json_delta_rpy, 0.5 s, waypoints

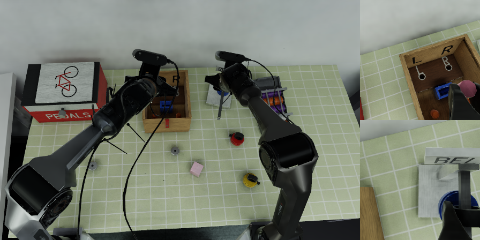R 488 -218 115, 43 -11 -90, -25 -97 0, 30. L 433 11 230, 63 -21 -75, -32 -95 -1, 15. Camera -1 -7 909, 41 -6 -91, -5 -100 4

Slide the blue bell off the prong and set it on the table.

{"right": {"position": {"x": -164.9, "y": 36.9, "z": 4.1}, "rotation": {"roll": -0.1, "pitch": 0.2, "yaw": -1.7}, "grip": 0.19}, "left": {"position": {"x": 0.0, "y": 0.2, "z": 0.1}, "grip": 0.00}}
